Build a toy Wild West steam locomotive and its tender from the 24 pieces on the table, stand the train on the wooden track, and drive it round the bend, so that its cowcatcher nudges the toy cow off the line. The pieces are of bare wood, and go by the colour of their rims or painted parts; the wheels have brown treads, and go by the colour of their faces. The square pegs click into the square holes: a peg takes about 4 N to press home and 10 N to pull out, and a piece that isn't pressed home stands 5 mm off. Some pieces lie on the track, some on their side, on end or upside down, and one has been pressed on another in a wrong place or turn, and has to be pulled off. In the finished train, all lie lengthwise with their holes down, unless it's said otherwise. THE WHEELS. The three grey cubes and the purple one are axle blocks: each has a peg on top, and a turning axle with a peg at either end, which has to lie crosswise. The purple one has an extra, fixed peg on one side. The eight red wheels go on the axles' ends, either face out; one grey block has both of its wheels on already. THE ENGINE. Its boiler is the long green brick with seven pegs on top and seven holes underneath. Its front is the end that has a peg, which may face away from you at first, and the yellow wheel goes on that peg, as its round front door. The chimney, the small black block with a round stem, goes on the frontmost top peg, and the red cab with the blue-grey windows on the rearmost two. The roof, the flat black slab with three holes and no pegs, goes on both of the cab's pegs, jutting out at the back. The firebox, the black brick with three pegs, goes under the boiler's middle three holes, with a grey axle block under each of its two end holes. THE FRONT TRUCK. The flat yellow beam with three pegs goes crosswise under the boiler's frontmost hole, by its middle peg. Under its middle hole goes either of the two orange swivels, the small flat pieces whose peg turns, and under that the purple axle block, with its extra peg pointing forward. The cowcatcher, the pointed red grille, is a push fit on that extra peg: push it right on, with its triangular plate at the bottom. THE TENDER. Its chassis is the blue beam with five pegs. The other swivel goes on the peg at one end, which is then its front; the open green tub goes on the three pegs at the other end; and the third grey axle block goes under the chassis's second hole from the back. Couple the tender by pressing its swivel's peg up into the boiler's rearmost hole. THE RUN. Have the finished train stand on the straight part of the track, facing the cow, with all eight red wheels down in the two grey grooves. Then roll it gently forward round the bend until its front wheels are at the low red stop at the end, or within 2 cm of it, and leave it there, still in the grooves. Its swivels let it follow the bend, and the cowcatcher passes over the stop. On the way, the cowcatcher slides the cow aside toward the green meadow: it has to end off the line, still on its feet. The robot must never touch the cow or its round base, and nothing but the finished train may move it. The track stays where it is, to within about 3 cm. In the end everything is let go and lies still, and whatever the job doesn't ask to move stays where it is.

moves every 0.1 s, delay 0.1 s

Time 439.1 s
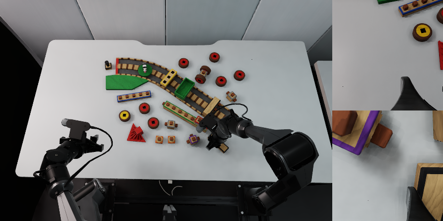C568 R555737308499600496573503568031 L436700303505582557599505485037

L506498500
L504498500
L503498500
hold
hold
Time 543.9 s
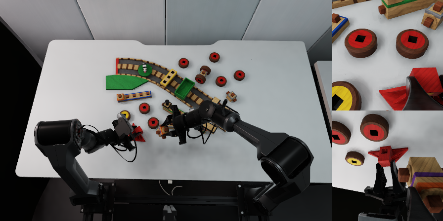C568 R500706311434575498519513403031 L472731314561565545559501420026

R500500497 L493474509505497505490
R501500496 L477467528515491518490
R501499495500499499490 L462465543523486529490
R501499496 L451465541522481536490
R501499496 L445465532517479538490
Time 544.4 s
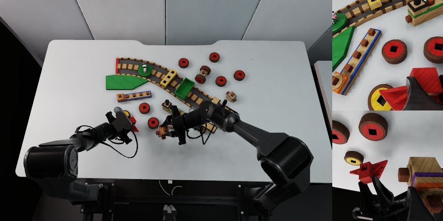C568 R499706310434575497519512403031 L462720326536565567563536431026

R501498496 L459474508503483531490
R502497496 L474483489492488524490
R502497495 L506492467481499511490
R502497495 L525497458477505503490
R502498495 L528499465481508497490
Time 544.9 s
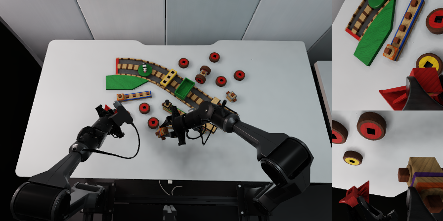C568 R499706309434575497519512403031 L455712323504576564556552435026

R503498495 L545496462481517490490
R503498495502499499490 L563491456480524484490
R503498495 L574484454482528480490
R502498496 L576480456485529477490
R502498497 L560484472491521483490
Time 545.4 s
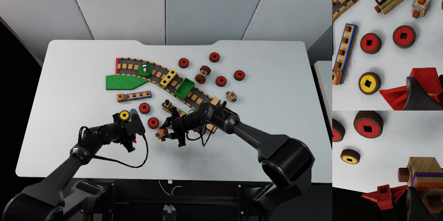C568 R499706308434575496520512403031 L476708305535586536539522410026

R502498497 L545489486495514488490
R503499498 L528497495497506494490
R503499499 L517502498497502497490
R503499499 L509503500
R503499500 L505502501
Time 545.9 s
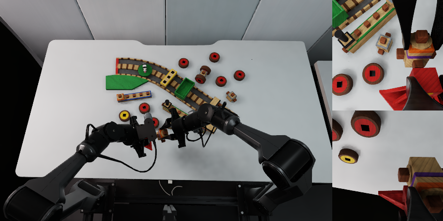C568 R499706307435576496520512403031 L487705300547584527529514405026

R502499500 L503501502
L503501502
L503501502
L503501501
L502501501
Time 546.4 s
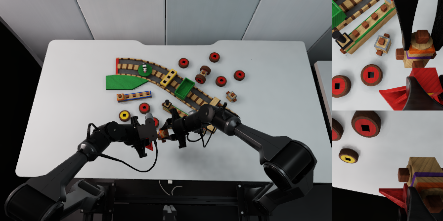C568 R499705307435576497520513403031 L488705300547584527529514405026

hold
hold
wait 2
L501500499500503501490
L502500498501505501490
L503500498501504501490
